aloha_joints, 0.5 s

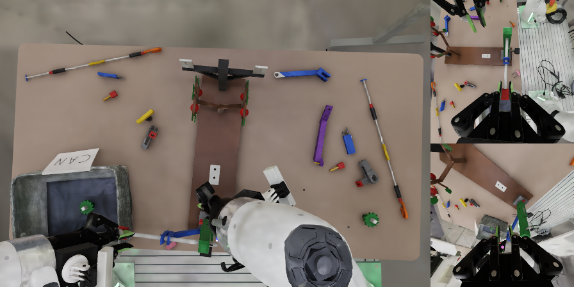R joints 40 -14 6 -122 20 119 97, 333 20 259, -5 34 -94, -84 -53 -15, 28. L joints -25 -49 6 -152 -26 109 84, 270 195 249, -6 -50 -86, -99 11 1, 21. Camera 455 -8 852, 2 2 -100, -1 -100 -2
[-0.442, -0.859, 0.102, -2.645, -0.454, 1.908, 1.464, 0.24, 0.701, -0.242, 0.100, -2.132, 0.344, 2.084, 1.686, 0.31]

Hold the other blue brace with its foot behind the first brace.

[-0.442, -0.859, 0.102, -2.645, -0.454, 1.908, 1.464, 0.25, 0.686, -0.204, -0.034, -2.158, 0.408, 2.089, 1.119, 0.32]
